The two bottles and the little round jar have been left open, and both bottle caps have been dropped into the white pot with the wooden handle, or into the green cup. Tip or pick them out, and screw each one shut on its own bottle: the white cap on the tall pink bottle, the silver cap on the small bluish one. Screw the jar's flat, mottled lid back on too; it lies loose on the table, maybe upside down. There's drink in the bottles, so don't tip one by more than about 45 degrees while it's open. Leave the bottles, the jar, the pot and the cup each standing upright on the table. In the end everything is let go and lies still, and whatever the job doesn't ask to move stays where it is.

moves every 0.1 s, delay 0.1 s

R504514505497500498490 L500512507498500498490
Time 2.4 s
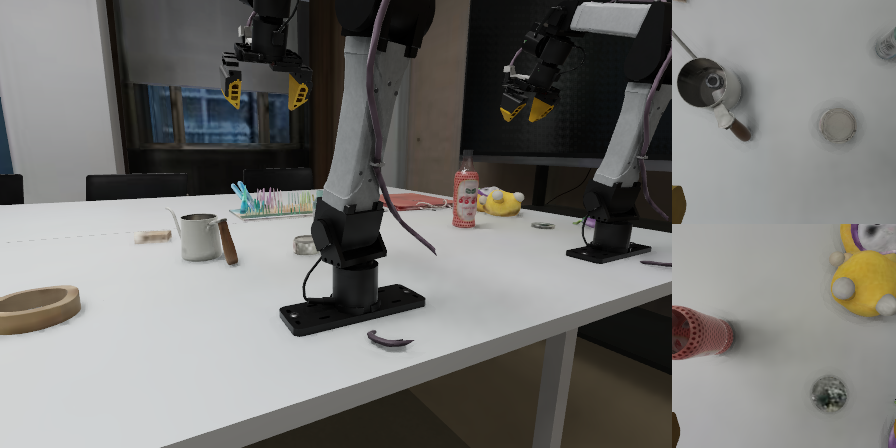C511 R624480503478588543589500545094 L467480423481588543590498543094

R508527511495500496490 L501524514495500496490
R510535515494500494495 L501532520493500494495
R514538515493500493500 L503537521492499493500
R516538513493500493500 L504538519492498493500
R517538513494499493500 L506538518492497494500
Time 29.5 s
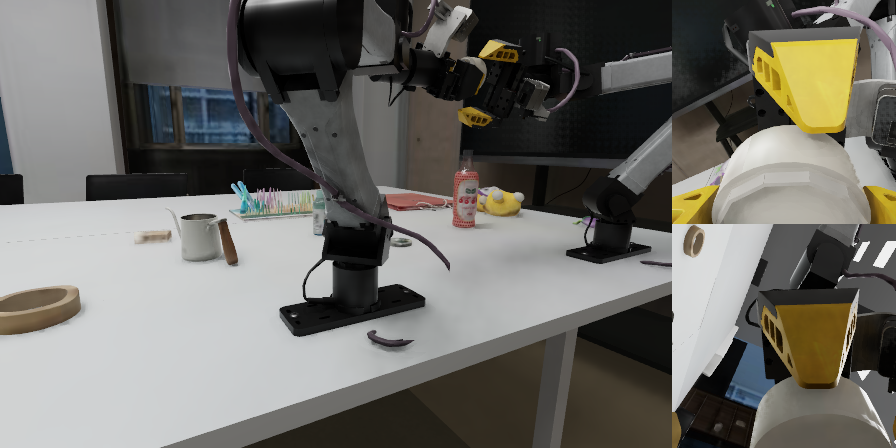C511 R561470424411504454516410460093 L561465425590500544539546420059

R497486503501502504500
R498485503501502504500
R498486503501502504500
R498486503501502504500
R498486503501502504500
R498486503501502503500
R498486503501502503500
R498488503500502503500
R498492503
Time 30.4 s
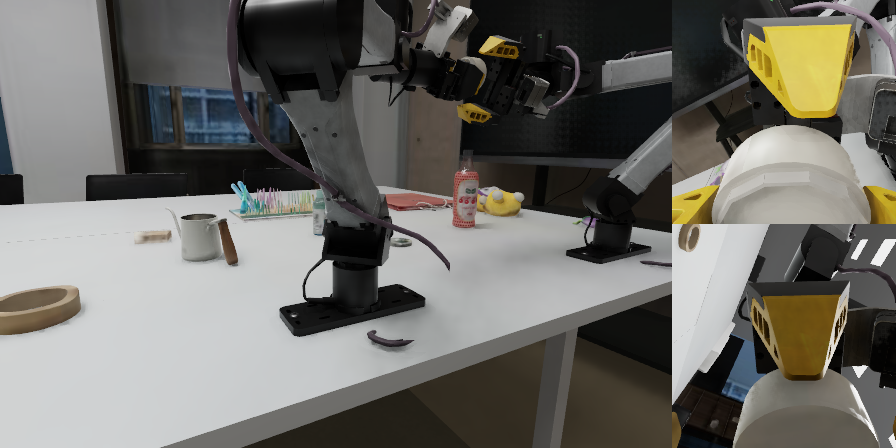C511 R561468424411503454518410459093 L561465425590500544539546420059

R498493503
R498493502
R498493502
R498494502
R498494501
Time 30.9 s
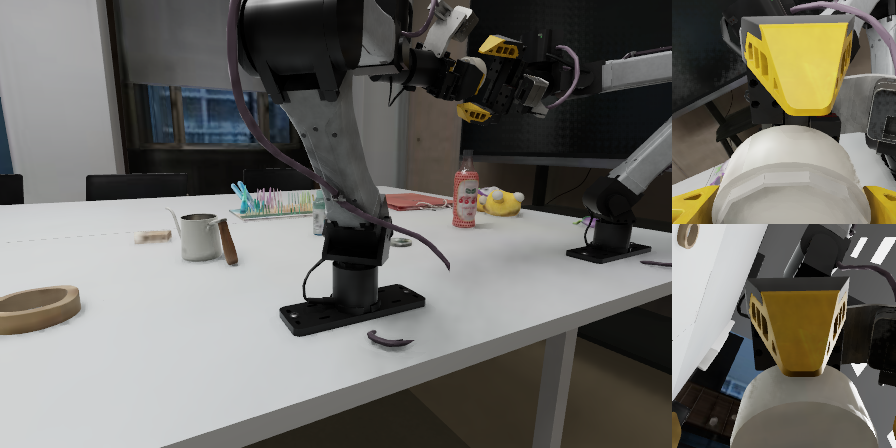C511 R561468425411503455518411459093 L561465425590500544539546420059

R498494501
R499494501
R499494501
R499494501
R499494501
R499494501
R499495501
R499496501
R499498500
hold
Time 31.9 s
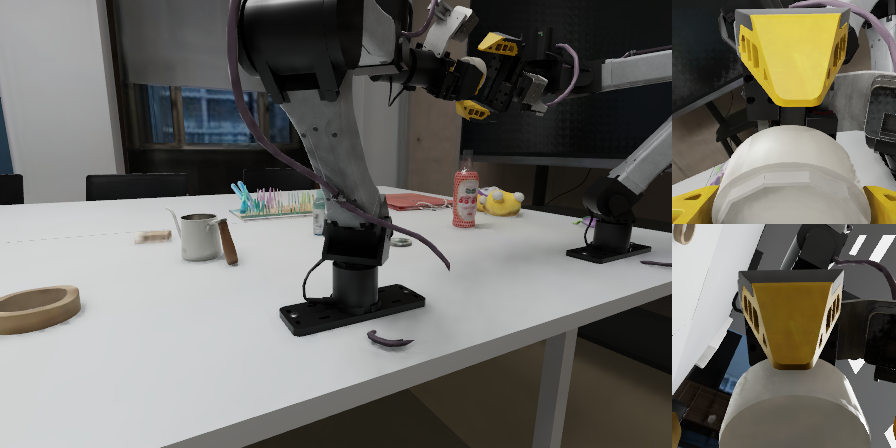C511 R560466425410502456519411459093 L561465425590500544539546420059

hold
hold
R500499500500500500490
R500499500500500500490
R500500500500500500481
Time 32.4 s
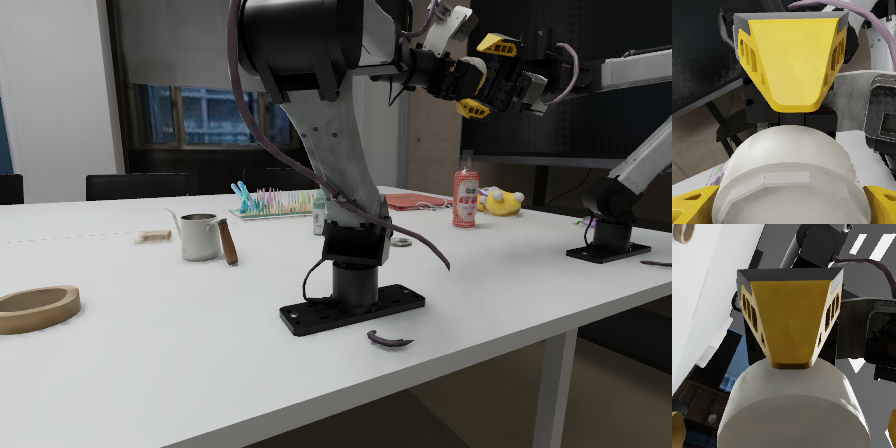C511 R560466425410502456519411459084 L561465425590500544539546420059

R500501500500500500481
R500501500500500500481
R500501500500500499481
R500502500500500499481
R500503500500500499481
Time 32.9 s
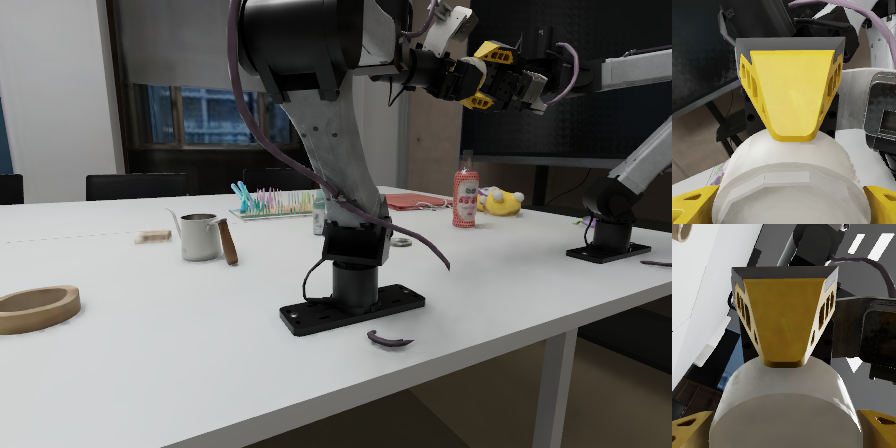C511 R560465425410501456519411459059 L561465425590500544539546420059

R500503500500500499490
R500503500500500499490
R500503500500500499490
R500503500
R500503500
R500503500
R500502500
R500502500
R500502500
R500502500
R500502500
R500502500
R500502500
R500502500
R500502500
R500502500 L500500500500500500526
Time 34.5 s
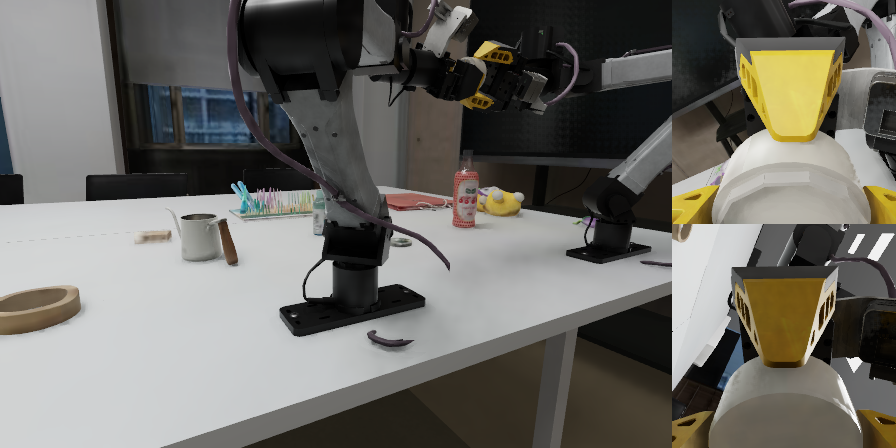C511 R560465425410501456519411459059 L561465425590500544539546420059

L500500500500500500526
L500500500500500500516
hold
R501498500
hold
L495502497
L489502495
L479504489
